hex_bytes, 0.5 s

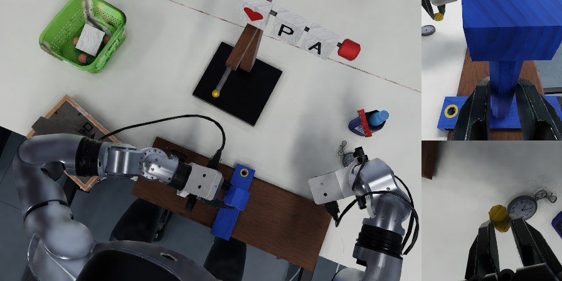R 283 789 80, 16 98 11, -30 -6 95, 15. L 43 751 35, 86 37 -35, -37 0 -93, 20. Camera 833, 0 98 19, 100 0 0

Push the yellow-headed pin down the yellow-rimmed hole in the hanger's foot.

ABA8F17477A2C0F98EFFF800800800800800800FFF
